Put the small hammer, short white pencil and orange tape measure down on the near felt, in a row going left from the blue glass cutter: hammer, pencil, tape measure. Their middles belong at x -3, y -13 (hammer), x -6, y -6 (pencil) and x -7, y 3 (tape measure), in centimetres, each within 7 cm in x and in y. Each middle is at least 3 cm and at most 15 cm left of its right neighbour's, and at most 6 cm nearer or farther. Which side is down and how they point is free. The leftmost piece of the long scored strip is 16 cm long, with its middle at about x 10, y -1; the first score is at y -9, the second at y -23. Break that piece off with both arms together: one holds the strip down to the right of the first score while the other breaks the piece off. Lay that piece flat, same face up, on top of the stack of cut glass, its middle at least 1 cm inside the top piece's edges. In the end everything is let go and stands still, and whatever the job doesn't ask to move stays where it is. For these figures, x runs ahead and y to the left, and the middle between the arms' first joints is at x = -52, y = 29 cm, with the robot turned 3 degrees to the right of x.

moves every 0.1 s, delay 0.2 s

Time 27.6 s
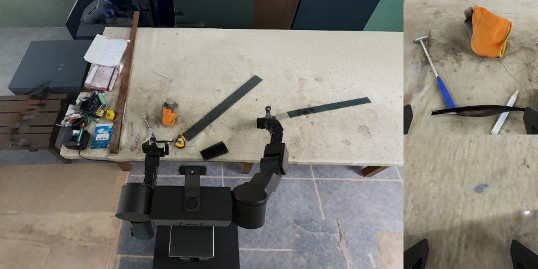C560 R602815463490571569599500514073e597755358 L438798414501537593600501498099e426795294

R492507496
R492509494
R492509493
R493509494
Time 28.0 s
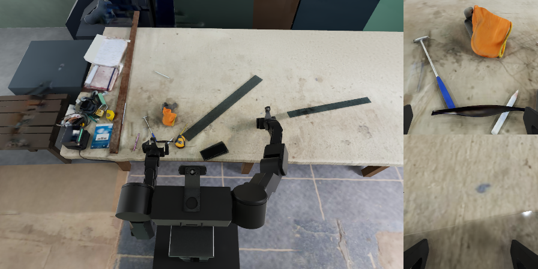C560 R601815463490571570599500514073e597756357 L438798414501537593600501498099e426795294

R494509494
R494509494
R494509494
R494509494
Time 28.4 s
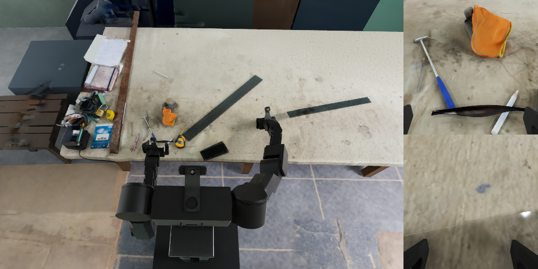C560 R601815463491570571599499513073e597756356 L438798414501537593600501498099e426795294

R496508495
R497507496
R498507496
R498507496
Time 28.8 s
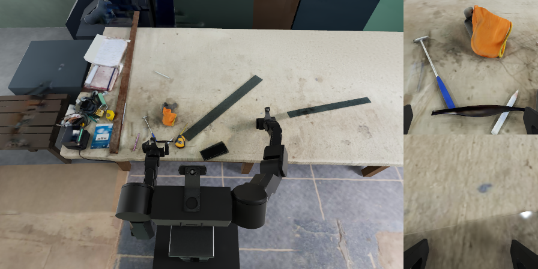C560 R601815463490569571599499514073e597757356 L438798414501537593600501498099e426795294

R498507496
R498506496
R498506496
R498506497
R498506497
R498506497
R498506497
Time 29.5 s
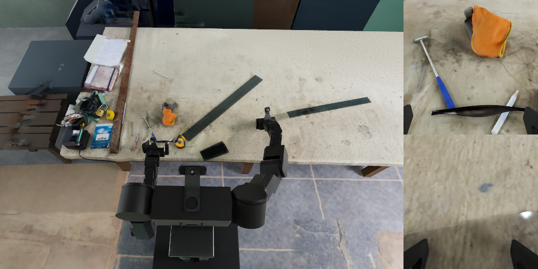C560 R600815462490569571599500514073e597757355 L438798414501537593600501498099e426796295

R498506497
R498506497
R498506497 L505500502500501499500e501500502
R499506497 L519501509501504497500e502501510
R499506497 L541502517501509494500e503502520
R498506497 L565501527501514491500e505502535
R498506497 L583499532502518489500e509501545
R498506497 L599498532502521488500e513499553
R499506497 L610498527500523489500e515496559
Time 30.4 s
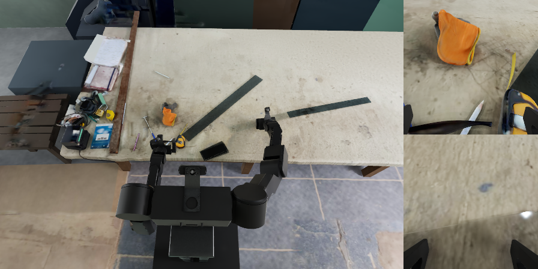C560 R600815462490569571599500514073e597757355 L455797421517534592599493485099e427796303

R498506497 L616497521500525491500e516491564
R499506497 L618496514500526493500e517485568
R498506497 L614499506499526496500e519479569
R498506497 L606503499499526500500e521473569
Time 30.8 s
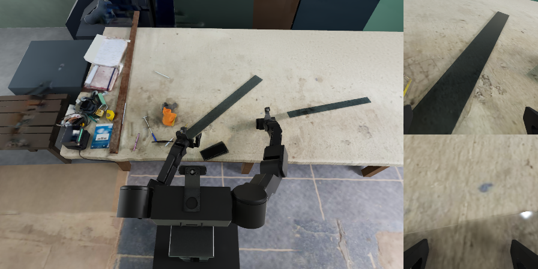C560 R600815462490569571599500514073e597757355 L497795430550527583587477455099e432793325

R498506497 L594508495499524504500e522468566
R498506497 L577514495499520508500e522463563
R498506497 L561518497500517510500e522459558
R498506497 L544521502502514512500e522456552
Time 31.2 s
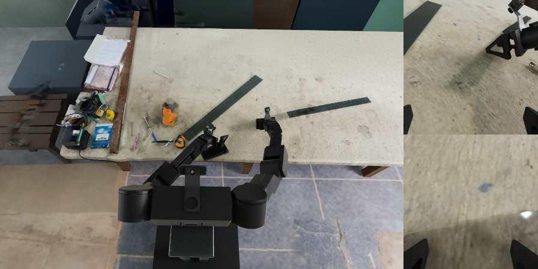C560 R600815462490569571599500514073e597757355 L536794428575526561566475429099e439783350

R498506497 L527522510503510514500e521456545
R498506497 L513520517504507515500e520457538
R498506497 L504515522505505514500e518459532
R498506497 L498510525505503512500e517463526
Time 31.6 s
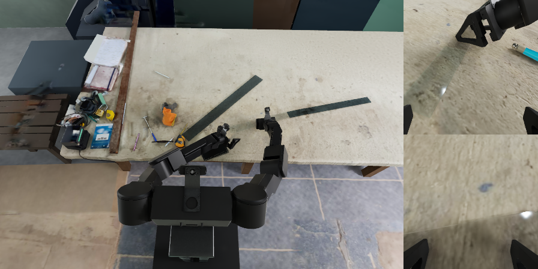C560 R600815462490569571599500514073e597757355 L553800429580536548556484418099e447767369

R498506497 L494506524505501510500e514469519
R498506497 L494504520504500508500e511477513
R498506497 L497502513503500505500e508486508
R498506497 L500500506e505493504
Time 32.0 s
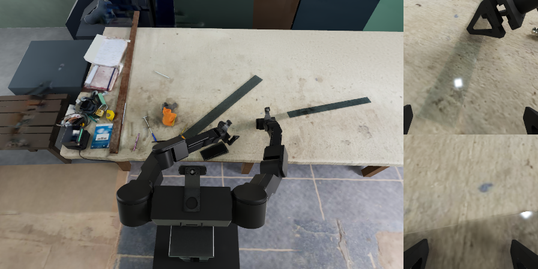C560 R600815462490569571599500514073e597757355 L552804437576544547554496416099e452754379

R498506497 L502499501
R498506497 L502498500
R499506497 L502497501
R498506497 L502497501
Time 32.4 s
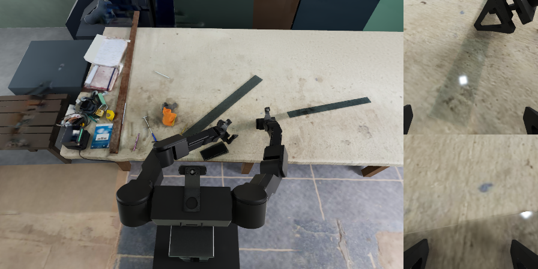C560 R600815462490569571599500514073e597757355 L551805439575545548554499416099e454752380

R499506497 L502497501
R498506497 L502498500
R498506497
R498506497
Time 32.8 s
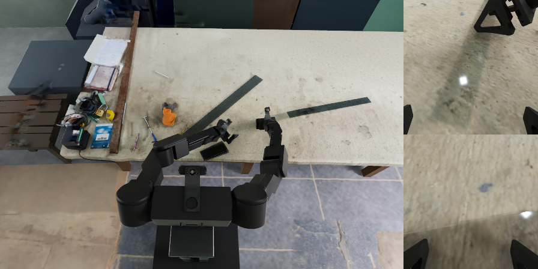C560 R600815462490569571599500514073e597757355 L551804439575545548554500416099e454751380

R498506497
R499506497
R498506497
R499506497
R498506497
R498507496 L502508502
R498508495 L504516504500500501500
R498508495 L502516503
R498509494 L501517503
